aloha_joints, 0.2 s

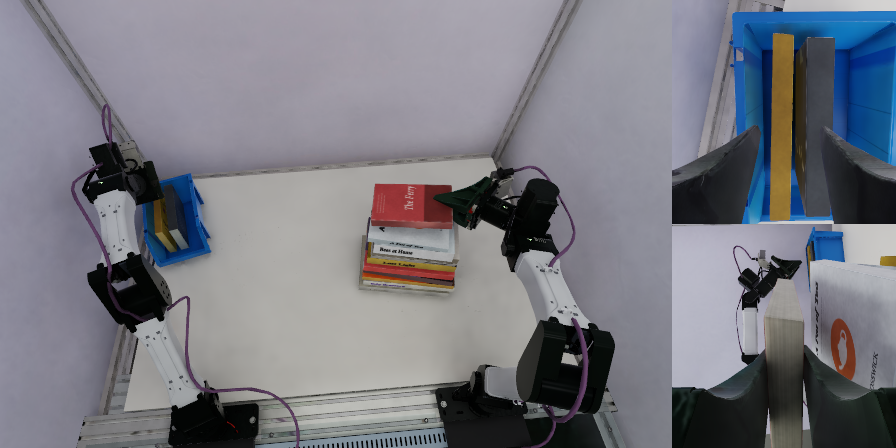R joints -16 80 56 12 -60 76, 376 -240 303, 70 71 -11, -4 -12 -99, 21. L joints 19 133 131 -43 5 4, 563 495 164, 68 16 -72, 24 -97 1, 43. Camera -101 14 976, 54 -2 -84, -7 -100 -2
[0.339, 2.326, 2.287, -0.757, 0.080, 0.075, 0.49, -0.274, 1.399, 0.972, 0.204, -1.050, 1.327, 0.24]

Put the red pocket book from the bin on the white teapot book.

[0.340, 2.378, 2.342, -0.767, 0.085, 0.098, 0.47, -0.274, 1.399, 0.972, 0.204, -1.049, 1.327, 0.00]
